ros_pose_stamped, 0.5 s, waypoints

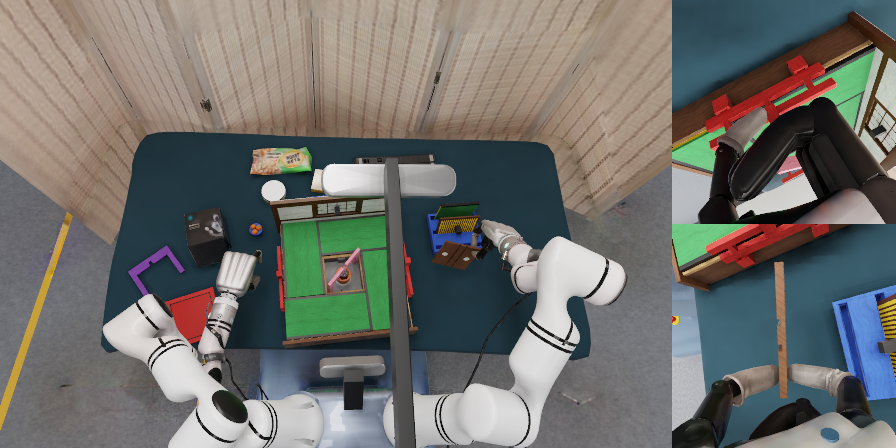R 396 -344 157, -22 34 -91, 94 -18 -30, 5, tips 14 97 110, 5 110 146, -8 77 94, -25 82 77, -43 75 77. L 365 228 141, 24 -56 -79, 90 -18 39, 32, tips 20 94 119, 44 121 142, 34 76 79, 51 74 70, 61 80 51. Camera 15 45 1238, 40 -2 -92, -3 -100 1
right_pose: {position: {x: 0.3958, y: -0.3445, z: 0.1566}, orientation: {x: -0.767, y: -0.607, z: -0.018, w: 0.208}}
right_gripper: {position: 0.0052}
right_thumb: {thumb_x: 0.0145, thumb_y: 0.0974, thumb_z: 0.1099}
right_index: {index_x: 0.0045, index_y: 0.1096, index_z: 0.1461}
right_middle: {middle_x: -0.0080, middle_y: 0.0774, middle_z: 0.0941}
right_ring: {ring_x: -0.0247, ring_y: 0.0815, ring_z: 0.0775}
right_little: {little_x: -0.0432, little_y: 0.0755, little_z: 0.0772}
left_pose: {position: {x: 0.3649, y: 0.2278, z: 0.1407}, orientation: {x: 0.764, y: 0.559, z: -0.075, w: 0.313}}
left_gripper: {position: 0.0319}
left_thumb: {thumb_x: 0.0197, thumb_y: 0.0937, thumb_z: 0.1192}
left_index: {index_x: 0.0444, index_y: 0.1211, index_z: 0.1423}
left_middle: {middle_x: 0.0344, middle_y: 0.0756, middle_z: 0.0789}
left_ring: {ring_x: 0.0510, ring_y: 0.0744, ring_z: 0.0698}
left_little: {little_x: 0.0608, little_y: 0.0804, little_z: 0.0510}

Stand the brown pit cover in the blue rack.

right_pose: {position: {x: 0.4579, y: -0.3834, z: 0.1328}, orientation: {x: -0.691, y: -0.722, z: -0.025, w: 0.023}}
right_gripper: {position: 0.0000}
right_index: {index_x: 0.0045, index_y: 0.1103, index_z: 0.1464}
right_little: {little_x: -0.0431, little_y: 0.0755, little_z: 0.0771}
left_pose: {position: {x: 0.3650, y: 0.2277, z: 0.1407}, orientation: {x: 0.764, y: 0.559, z: -0.076, w: 0.313}}
left_gripper: {position: 0.0381}
left_thumb: {thumb_x: 0.0197, thumb_y: 0.0938, thumb_z: 0.1191}
left_index: {index_x: 0.0444, index_y: 0.1208, index_z: 0.1423}
left_middle: {middle_x: 0.0343, middle_y: 0.0756, middle_z: 0.0788}
